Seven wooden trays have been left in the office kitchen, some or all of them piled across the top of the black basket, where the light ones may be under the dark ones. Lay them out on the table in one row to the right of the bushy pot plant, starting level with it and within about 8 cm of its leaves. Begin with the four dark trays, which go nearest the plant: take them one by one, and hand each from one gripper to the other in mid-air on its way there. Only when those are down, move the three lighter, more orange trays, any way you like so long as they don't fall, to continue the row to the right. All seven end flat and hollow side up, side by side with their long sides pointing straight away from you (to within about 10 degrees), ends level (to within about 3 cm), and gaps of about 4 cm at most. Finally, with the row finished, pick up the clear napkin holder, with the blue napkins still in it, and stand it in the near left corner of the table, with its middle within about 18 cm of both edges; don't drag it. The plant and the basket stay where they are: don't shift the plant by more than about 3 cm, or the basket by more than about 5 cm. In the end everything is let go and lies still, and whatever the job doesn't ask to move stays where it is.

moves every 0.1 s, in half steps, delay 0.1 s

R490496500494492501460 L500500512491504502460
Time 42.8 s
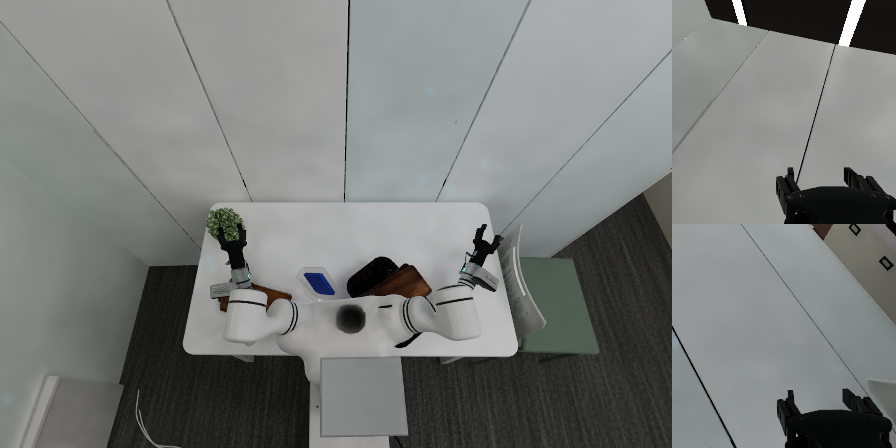C563 R637784389550481585577554467062e577751309 L407759382481450584594466501063e430750299

R480490498487484502460 L499502524481506502460
R455492501478476500469e428494553 L486506528471508504469
R449496500474472499487 L487506534466510506487
R437496510471464500500e485482554 L491506535464512507500
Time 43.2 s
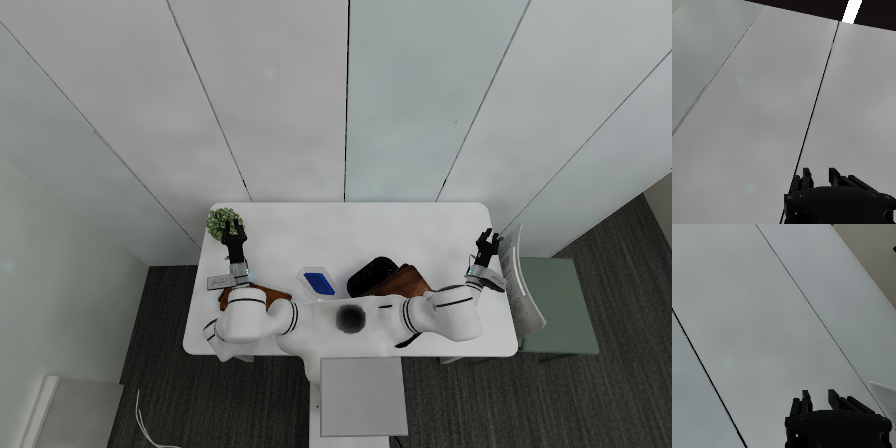C563 R635781387541489591581551470021e566751313 L407759388486462592595467501021e415743289

R443488509474464499500 L491506535464512507500
R457482500476470495500 L494506531462510507500
R462484495474472495500 L498506530462510507500
R458486494474470495500e520490520 L499508524464510505500
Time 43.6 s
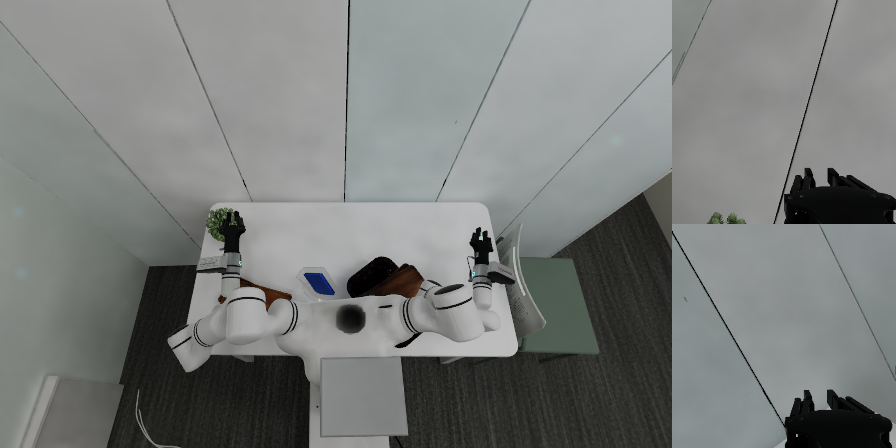C563 R625779387518508598587546481019e565749319 L408760396495487599596472501018e400729283

R463484493475472493500e529488526 L502506523464510505500
R465480493476472495500 L507506518462510507500
R463482493475472493500 L509506514462510507500
R466486487475474491500 L513508509462508505500
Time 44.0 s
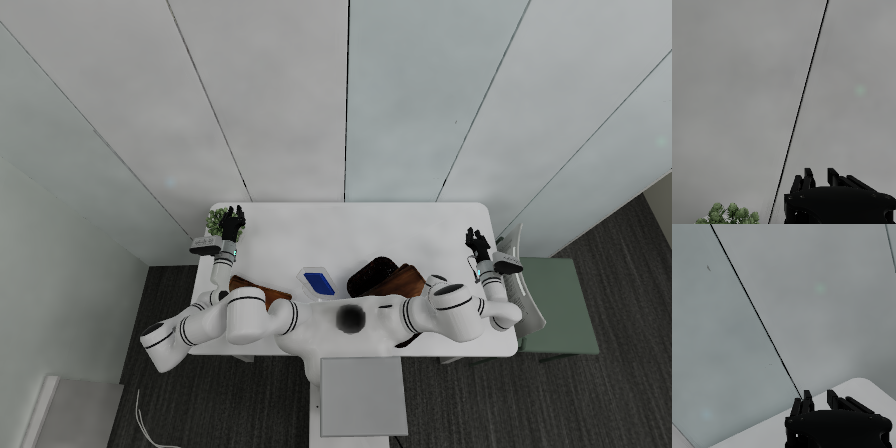C563 R616776386497526597591540492019e569747323 L409760401502514599597476501018e391714282

R466486487475472491500 L515506505463508503500
R466486487475472491500 L520504502463508501500
R469484484476476489500 L518500502464508505500
R467486483474476489500 L520496500464506505500
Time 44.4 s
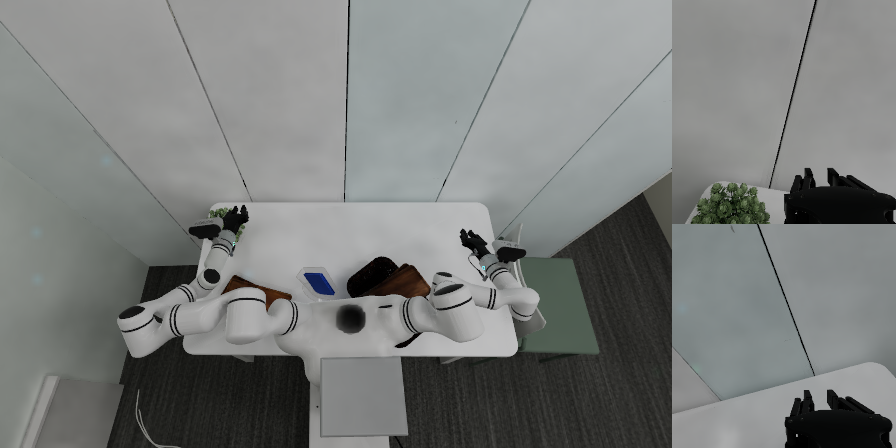C563 R608773383481544588594534504019e575746324 L413763401507541591598479502018e386696290

R464486487474474489500 L520492500466506506500
R466484485476474487500 L525488497468508508500
R468490477476476485500 L530486494468508508500
R471492474476476485500 L538484491468506506500
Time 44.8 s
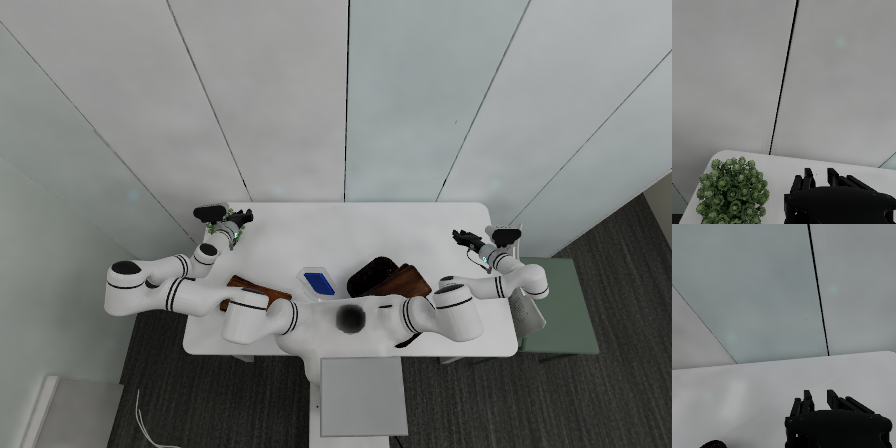C563 R599770380469561573595528516019e581746320 L418765398509565575599484502018e389672306

R470488476477476483500 L542480492469506504500
R472488476477478481500 L553478490471506502500
R470488478477476481500 L557474491471506502500
R470486476477476481500e570460487 L567478483469506502500e670396578
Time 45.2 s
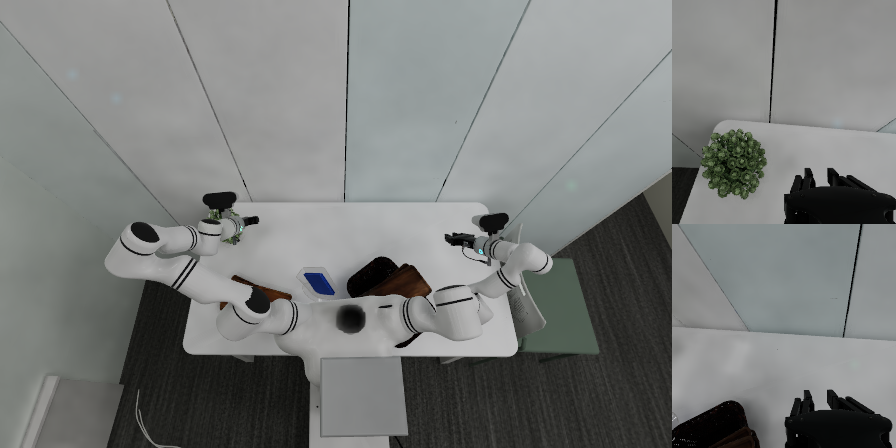C563 R591768376465577554593522529019e592743313 L423767391507583555599490503018e404654320

R472484476478476479500 L575474480467506502500e747404592
R474486478480476478500 L577470472464512507500e782432580
R469486480480476478500 L574458478467510510500e772468550
R484488489489486486500e539456510 L559468491482514511500e662494514
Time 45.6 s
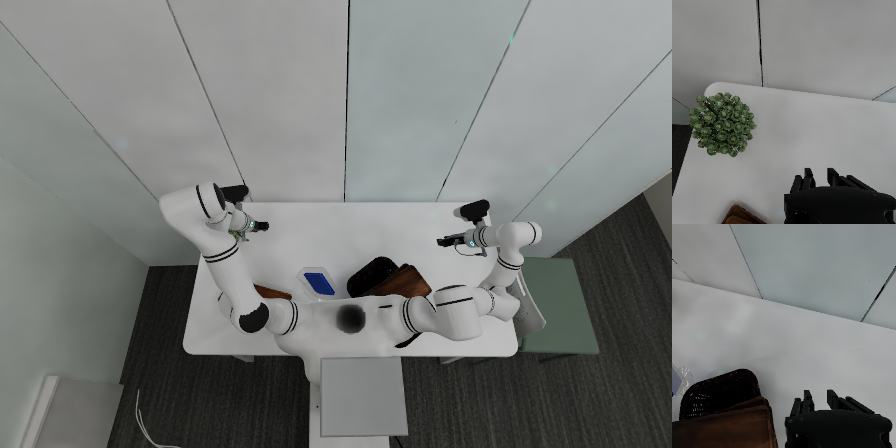C563 R583766370469589534590515541019e604735314 L433766383507594532599490507018e436642334

R485488491491486486500 L549498467480514508500
R477492483485484483500 L540502453473504505500
R476488489491484486500e521456529 L538502461477506504500
R480488488491486486500e517454530 L535504458478506506500
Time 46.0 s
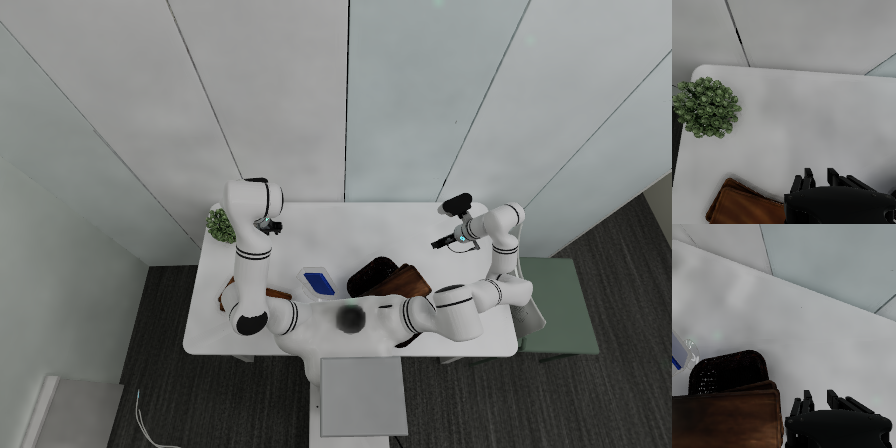C563 R579764367476595522586511549019e609726320 L443764376505599516600495504018e462643335

R478490486487486483500 L536502452476502506500
R476488487489484484500 L538502452476504506500
R478490487491486486500e500456539 L528500463483504505500
R482492488493488486500 L522500470487504504500e519506496
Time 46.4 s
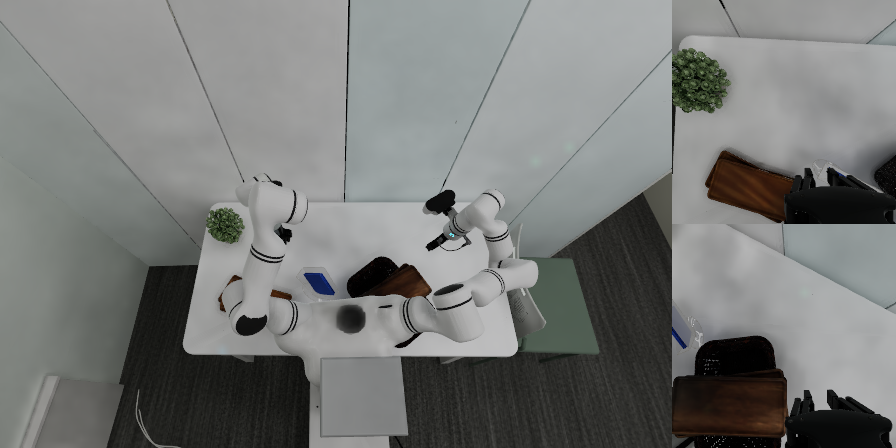C563 R574763364485598511582506556019e610718328 L451764367502600500600498503018e473646335

R483492493494490489500 L519500475489502502500
R485494493494490491500e499462524 L516500481491502502500
R489494494495494493500e507458516 L511500486492500500500
R493494496497496493500 L505500493
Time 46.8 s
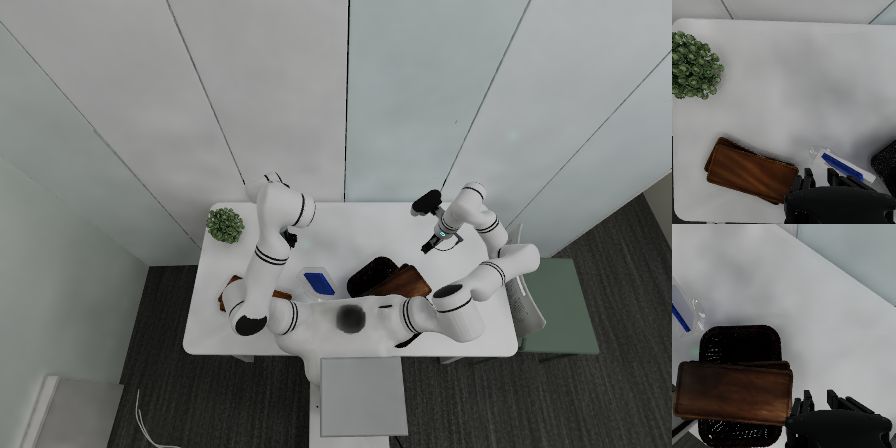C563 R571762361492600505579503562019e609711334 L455764363501600493600500503018e476648334

R491496496497494493500
R489496494495494493500e499464516
R489496494495494493500e504458513
R492492498497496493500
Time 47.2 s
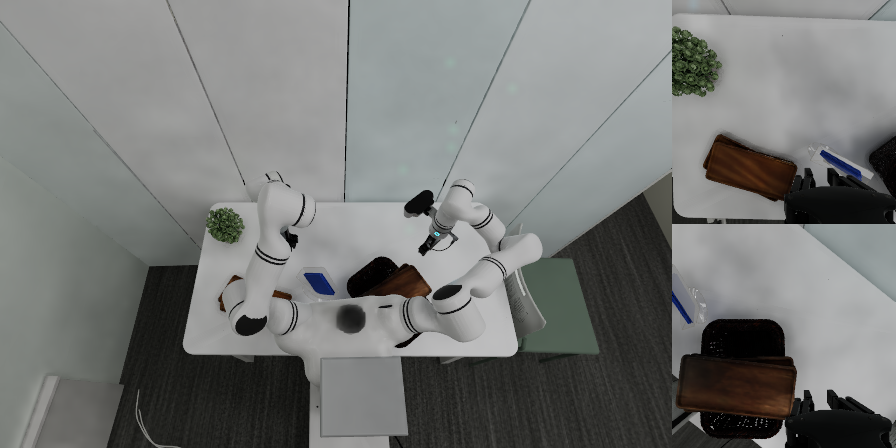C563 R569762360497600501576501565019e609706337 L455764362501600491600499503018e476648334

R493496496
R496498497e504478503
Re506480499
hold
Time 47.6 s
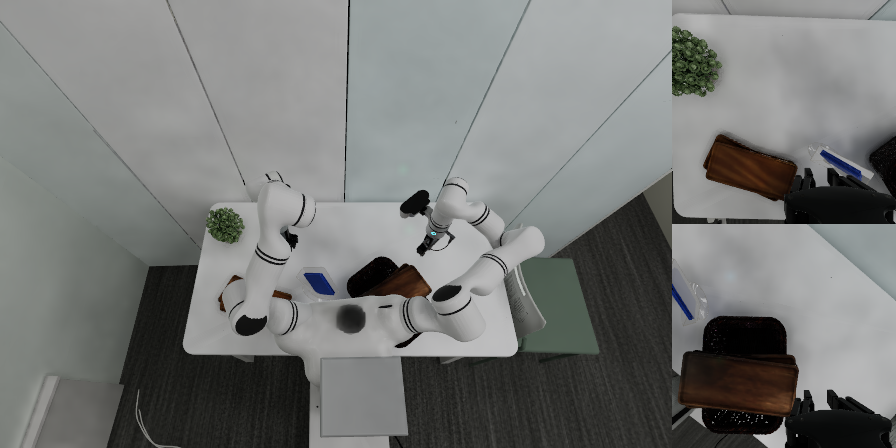C563 R568761359500600500576500566019e608701338 L455764362501600491600500503018e476648334

hold
hold
R494504499500492500500
R491508496502484500500
R485514495504476503500e514484489
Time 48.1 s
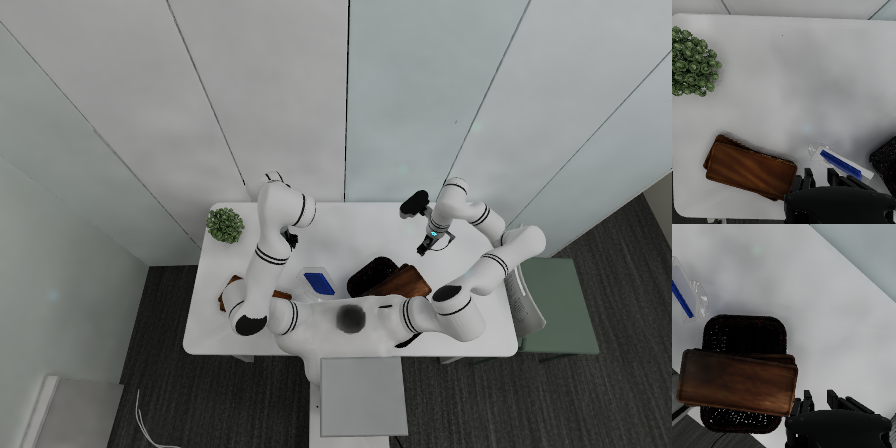C563 R567761359500600500573500569019e609700338 L455764362501600491600500503018e476648334

R483516493505470505500e520482483
R487514493505470505500
R485518491503468507500
R482520490503466507500
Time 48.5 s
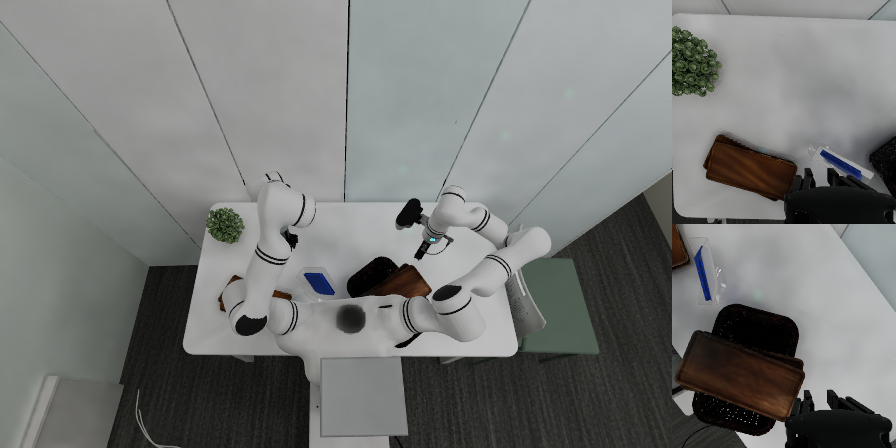C563 R564764358496600503555500583019e611700336 L455764362501600491600500503018e476648334

R482520490503468507500e509508485
R480520490503466507500e509508485
R484518491503468507500
R482520490502468509500
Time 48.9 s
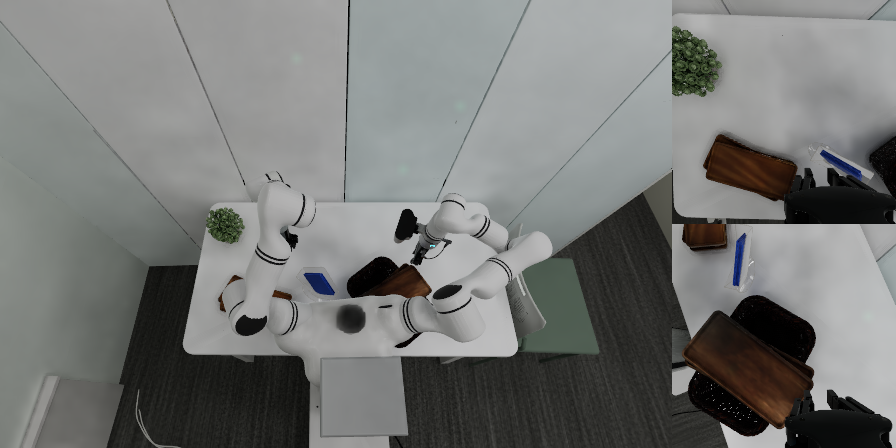C563 R560768356490599503531500595019e612702333 L455764362501600491600500503018e476648334

R482520490500466508500
R482520490500466508500
R480520490500468508500
R482520488499468506500
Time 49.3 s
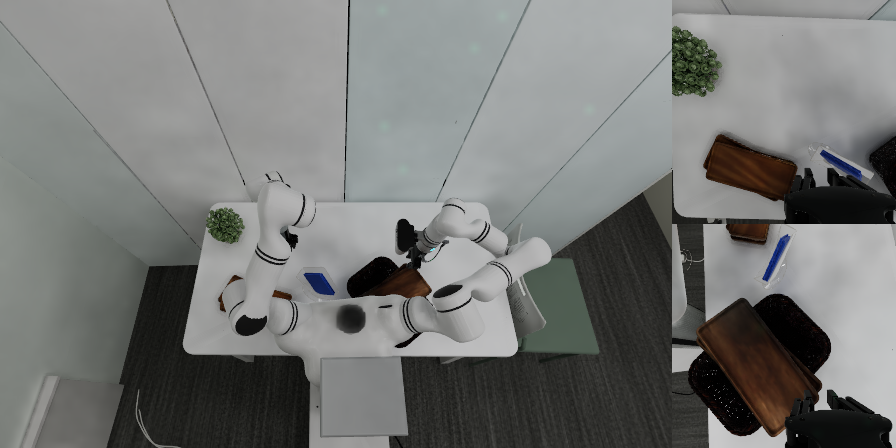C563 R556772354484599501505500600019e613706331 L455764362501600491600500503018e476648334

R482520490498468508500
R479518492498468508500
R480520490498468508500
R479518492498468508500
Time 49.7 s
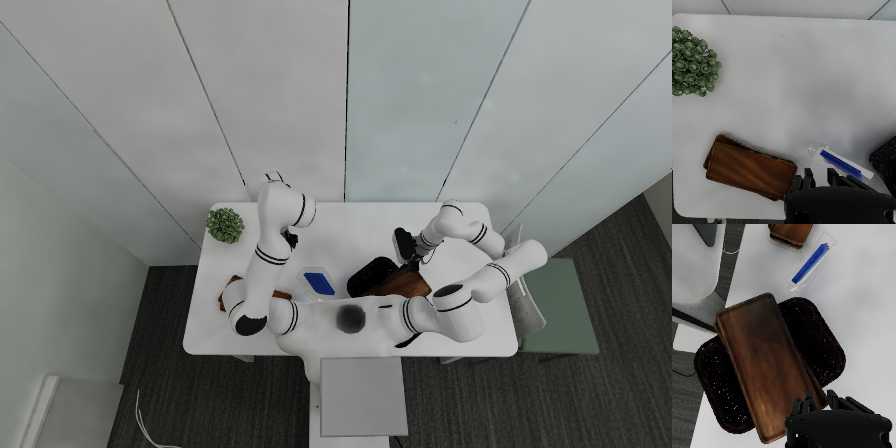C563 R552776351479598496479500598019e612710330 L455764362501600491600500503018e476648334

R482520490496468507500
R483520493497470505500e484524507
R485516495497478504500e484522507
R487512493497484504500
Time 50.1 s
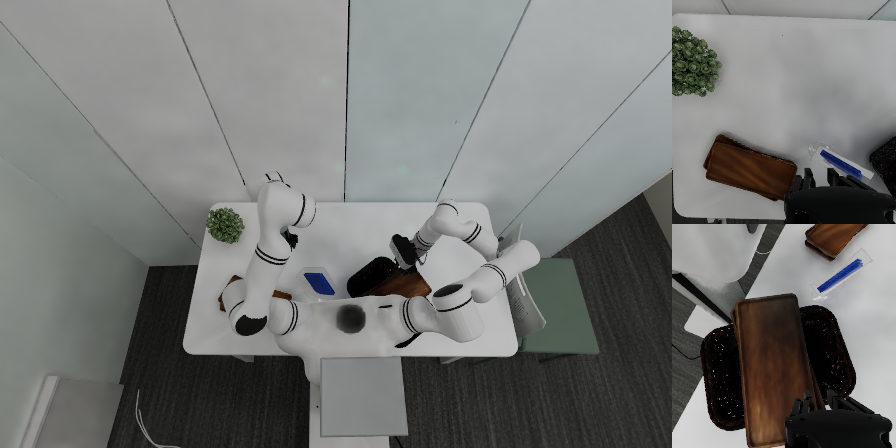C563 R548780350477597489457500590019e610713331 L455764362501600491600500503018e476648334

R493512496500490502500
R496514499500494502500
R496516499500494502500
R496516497498494502500
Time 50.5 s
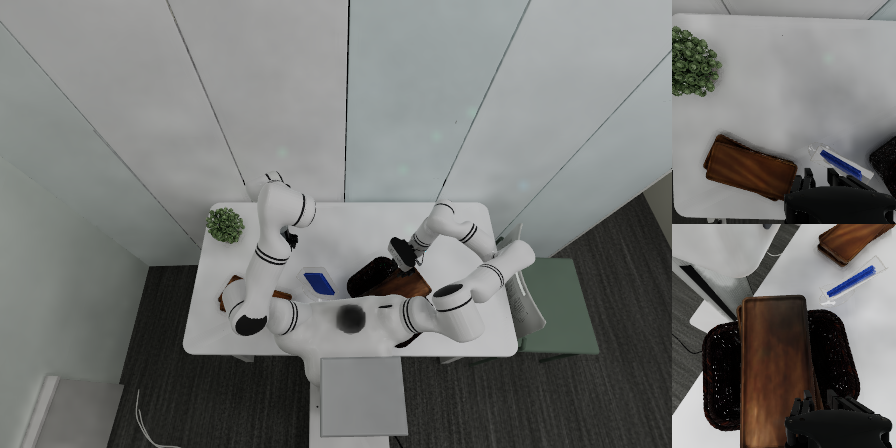C563 R547782349476596486450500586019e608716332 L455764362501600491600500503018e476648334

R498512500
R500506500
hold
hold
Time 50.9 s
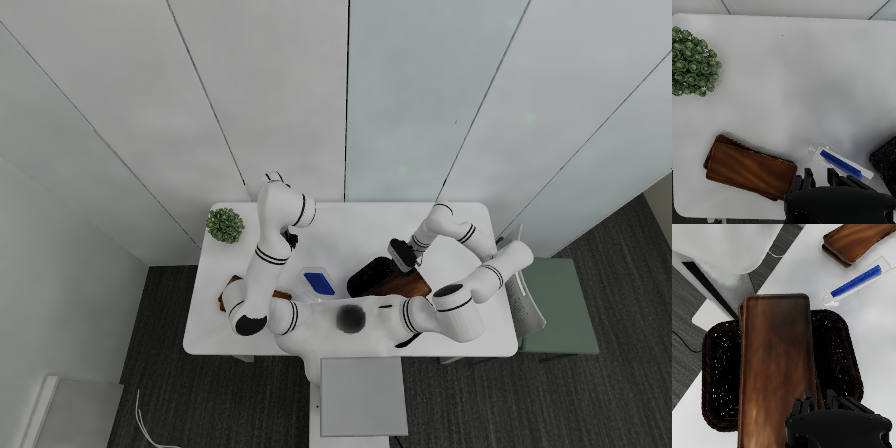C563 R547784348476596485448500585019e608717331 L455764362501600491600500503018e476648334

hold
R500512502 L511500504504508501500
R500522502 L525500509508516502500
R498526500 L538500516510524500500
R498528500 L545500521513528498500
R500522500 L548500524515530499500
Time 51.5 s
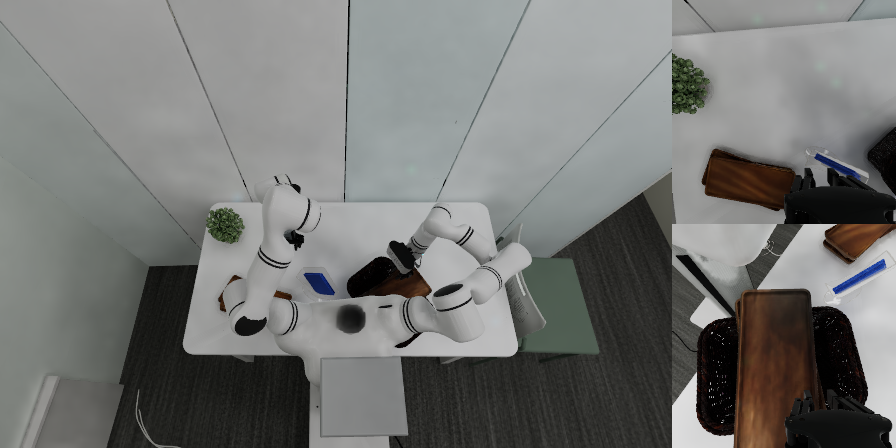C563 R546788349476596485448500585019e608719330 L461764364500600496599500489018e479647331

R500518500 L552498525515532497500
R500512502500500502491 L554498525515534497500e493482482
R500508500500502502491 L552498525515532495500e488482487
R500504502500502502485 L550496526516532493500
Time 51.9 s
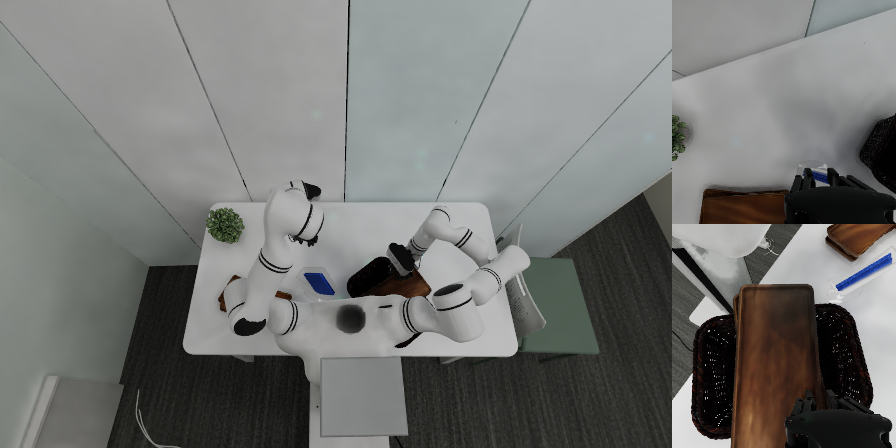C563 R547791348475596485447500585014e607720329 L472765369503600506593500464018e480645327

R499502504500500500490 L552498527514532493500
L554498525514532493500
L554498527514532493500
R500494500 L552498525512532490500
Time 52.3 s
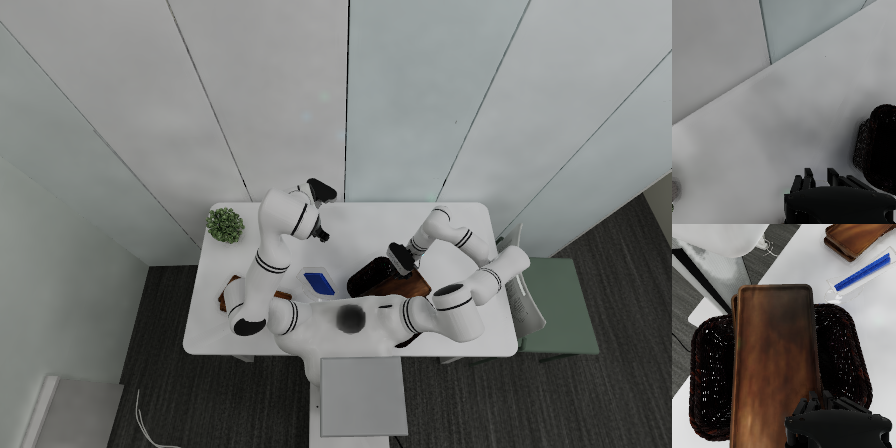C563 R546791349475596485448500585006e607720329 L484765374510598515581500442018e477643327

R500486500 L552498527512530490500e461494523
R495474513500502500496 L551498529510530490500
R490464529 L551496529511532488500
R482466549502504500496 L544498525508528489500
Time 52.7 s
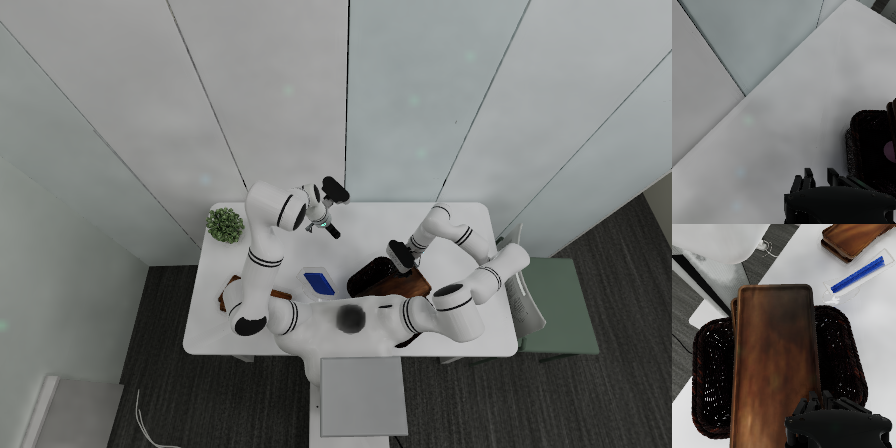C563 R546788350475596485449500586006e606719331 L496764378522596518564500423018e471643331

R476470558502506498496 L540498522506524489500
R476476550502506498496 L531500516506518491500
R473480552500504500496 L526502513505516493500
R474482558500506500496 L527502516505518493500
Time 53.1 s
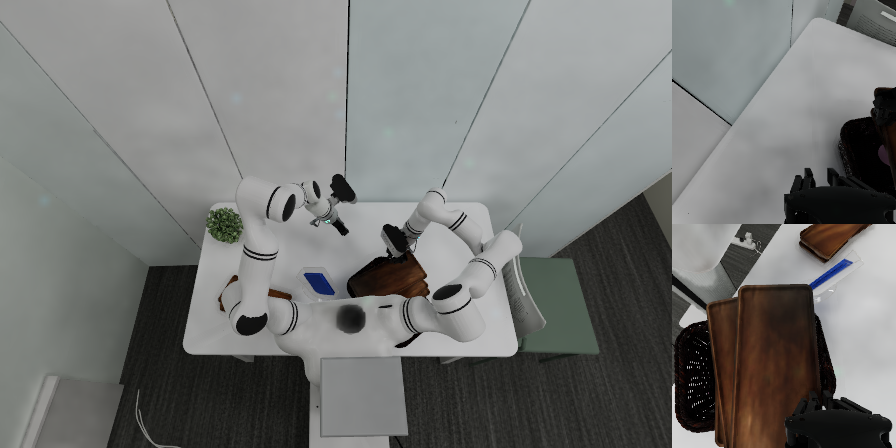C563 R542783362476596487453500588006e601715340 L504764382532593518549500413018e466645336

R470480561 L527502516504518493500
R470480561502504500496e452488537 L520508510501512494500
R471480566502506498496e448486537 L515516505501508496500
R470482559500506498496 L511518504500508498500
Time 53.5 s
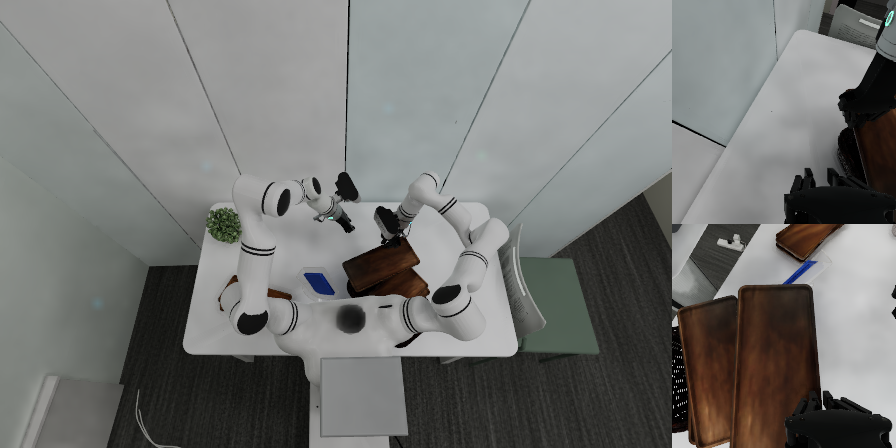C563 R537780374476596489458500591006e593712347 L509765384538591516539500408018e463648340

R473482554 L505510505
R475486544502502500496 Le489504506
R480488537502504500496 Le489500504
R484490529 L497498504
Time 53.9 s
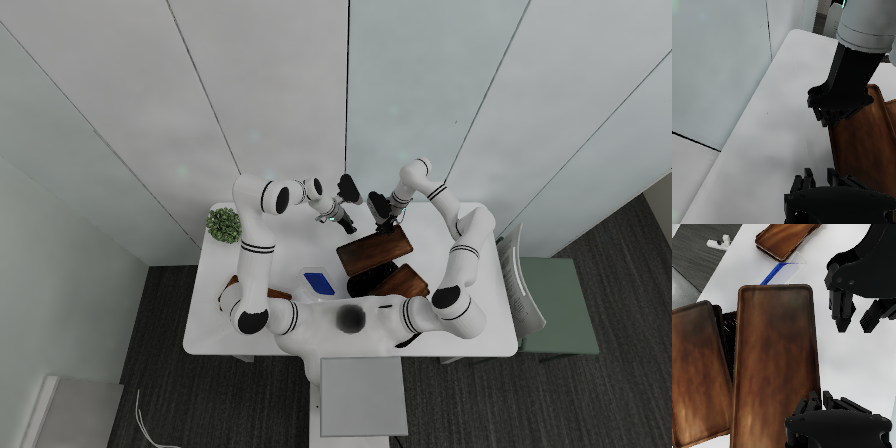C563 R533777385476597490461500592006e585708353 L511767384539591515536499407018e462650343

R487492522
R489494516500502500496
R491494515
R491494513
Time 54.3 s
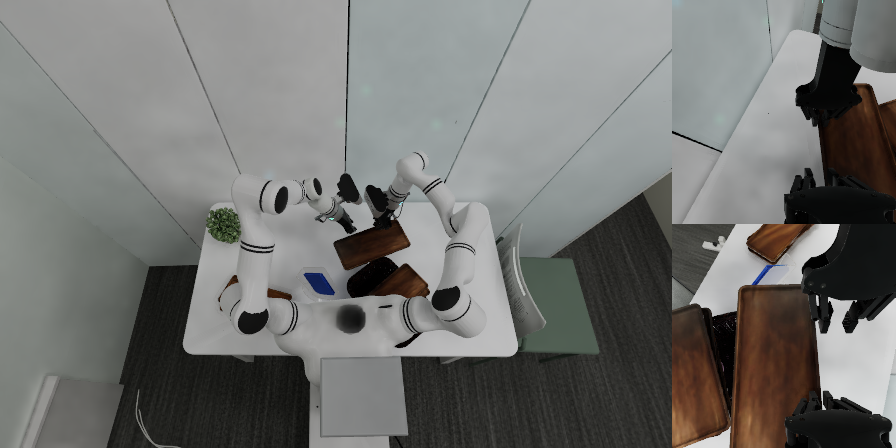C563 R532776389476597490463501593006e581706355 L511767385539591515536500407018e462650343

R492494511
R492496511
R491496513502502500496
R491496513
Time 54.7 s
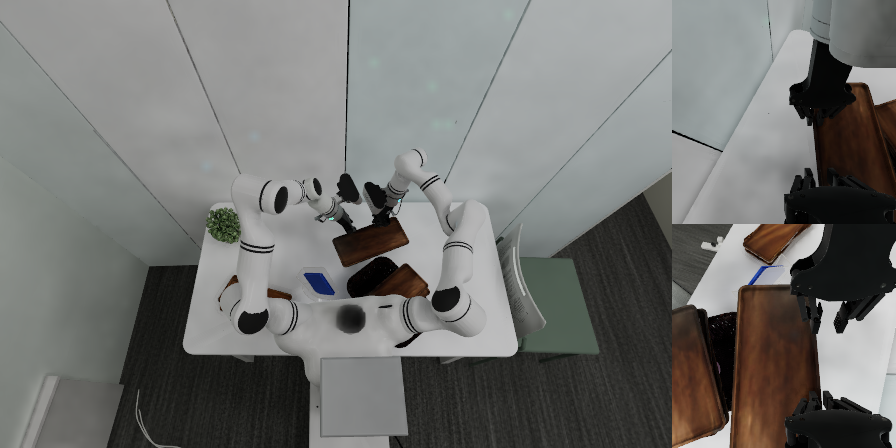C563 R531776391476597490463500593006e578704356 L510767385539591515536500407018e462650343

R495496507
R496496501
R496498499
hold
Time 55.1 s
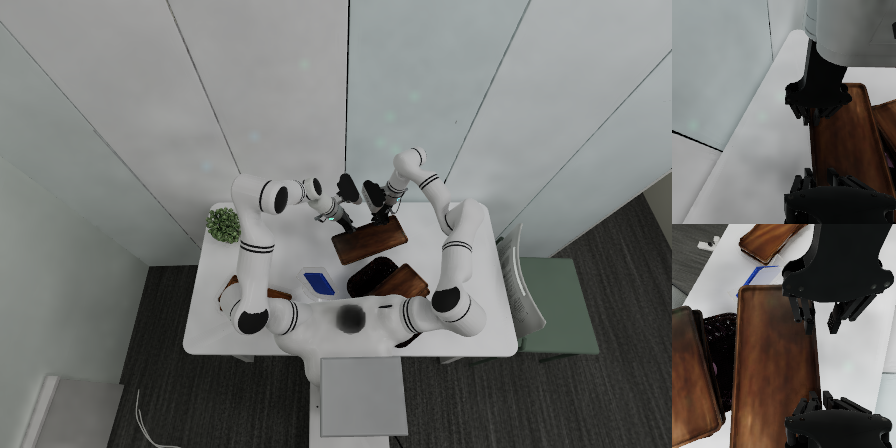C563 R530775393476597491464500593006e577704356 L510767385539591515536500407018e462650343

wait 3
L500512500
L500522500
L498520498
L500516500500500498500
L500518500
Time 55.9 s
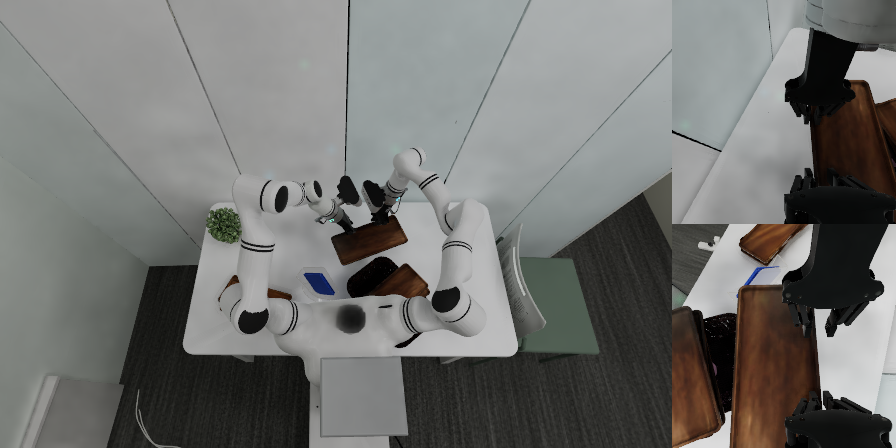C563 R530775393476597491464500593006e577704356 L511770385539591516536500407018e461652344

L496518497
L498514498
L498514498
L498514498
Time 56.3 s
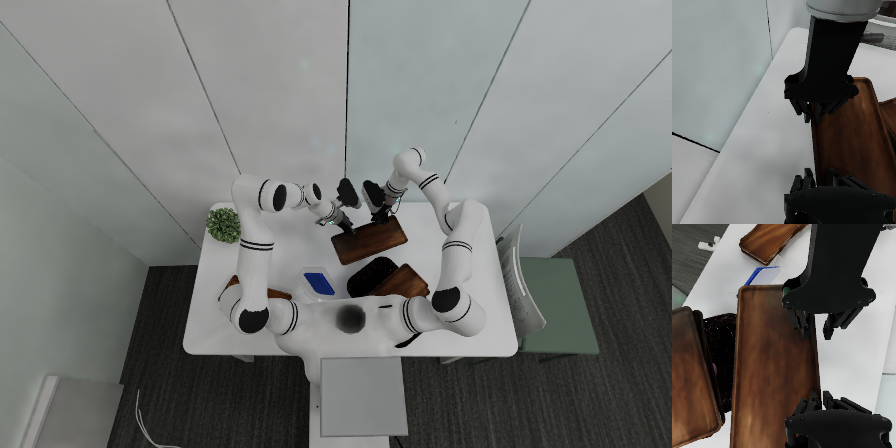C563 R530775393476597491464500593006e577704356 L511773385540590516536500407018e460654346

L500512498
L500510500500500500492
L500508500500500500492
L500506500500500500485
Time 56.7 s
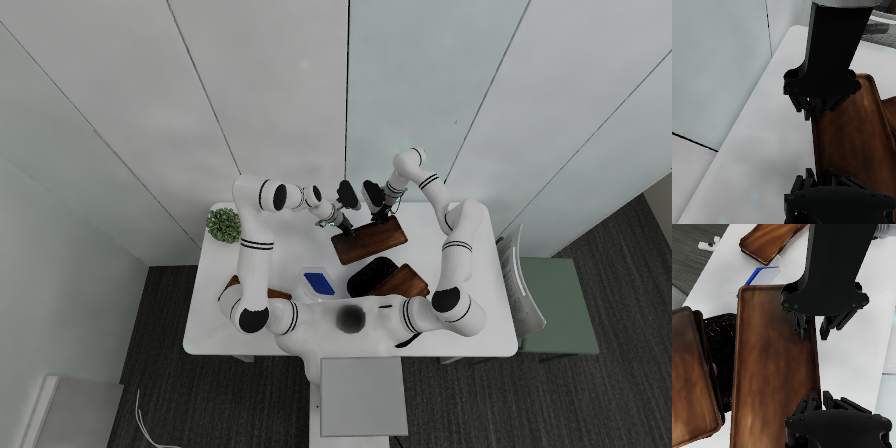C563 R530775393476597491464500593006e577704356 L511775385540590516536500407014e460655347

L500502500500500500489
L500502500500500500495
L500502500500500500495
L500502500500500500495
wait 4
R500500500500500500514
R500500500500500500514
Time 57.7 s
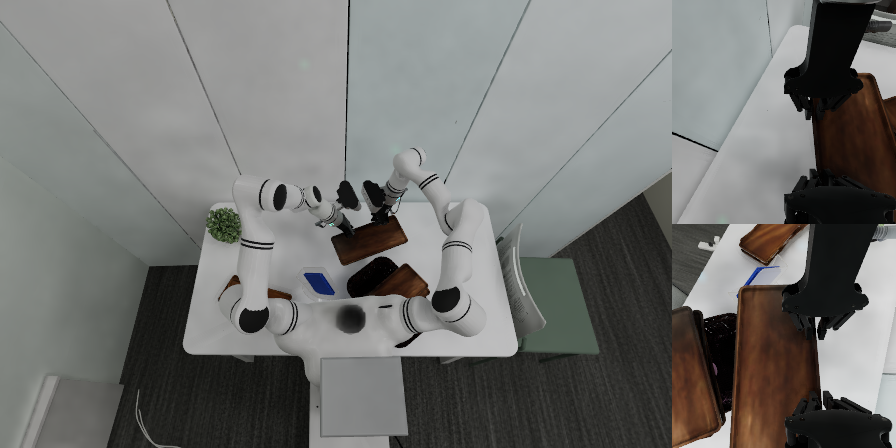C563 R530775393476597491464500593007e577704356 L511775385540590516536501407006e460656347

R500500500500500500510
hold
hold
hold
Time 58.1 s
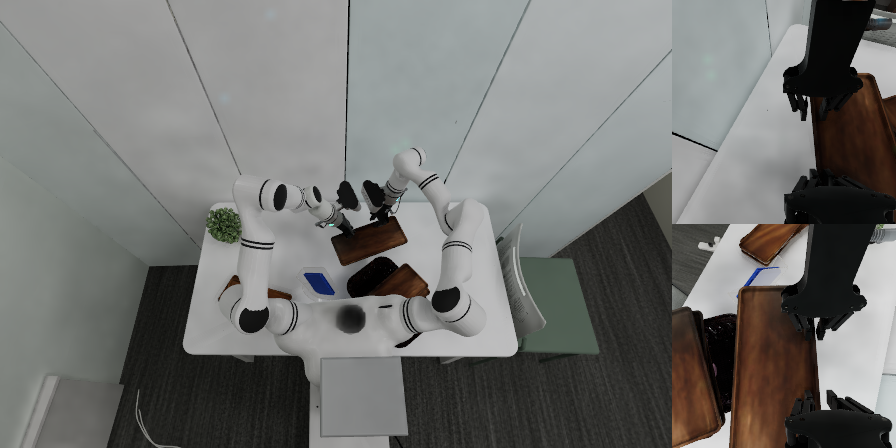C563 R530775393476597491464500593018e577703356 L511776385540590516536500407006e460656347

hold
R502484500
R502470500
R524458503 L498498518
R546454503 L499500536
R538472503 L499502526
